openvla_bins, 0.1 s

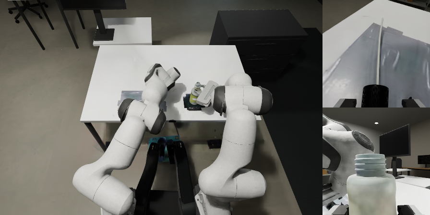R 242 -125 1260, -84 -46 28, 54 -70 48, 43. L -90 -80 1348, -68 54 51, -37 -84 39, 42. Camera 1122, 1 -56 -83

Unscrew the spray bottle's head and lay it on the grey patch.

128 128 128 128 128 128 0 131 126 127 128 128 127 138
